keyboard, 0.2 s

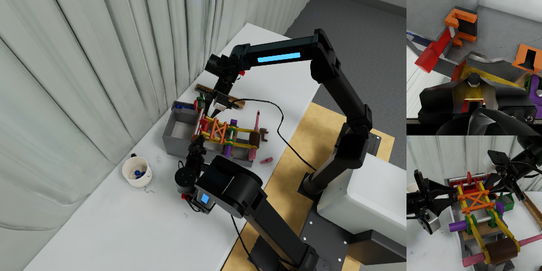R 10 723 517, -44 66 -60, 89 40 -21, 20. L -20 726 419, 23 0 97, 11 -99 -2, 33. Camera 874, -1 86 52, 100 1 0

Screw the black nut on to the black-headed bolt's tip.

R> x20 L> k5 l22
